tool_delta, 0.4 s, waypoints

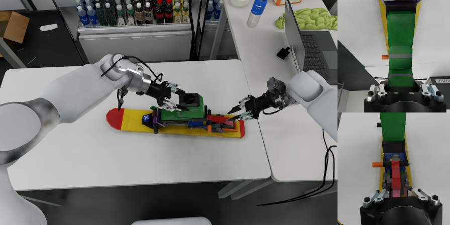R 243 797 404, -61 79 2, 6 2 100, 29. L 67 707 412, 84 54 -6, 7 -1 100, 54. Camera 896, 0 88 47, 100 0 0

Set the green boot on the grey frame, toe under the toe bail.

R500500500500500500499 L511501497500500500485
